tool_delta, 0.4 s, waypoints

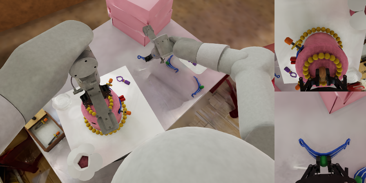R 72 859 593, -17 91 39, 90 -2 43, 16. L -125 562 221, 0 100 -2, -88 -1 -48, 14. Camera 897, 0 91 42, 100 0 0

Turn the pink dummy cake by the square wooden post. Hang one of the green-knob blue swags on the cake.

R513499478501501501487 L500498491501499500486
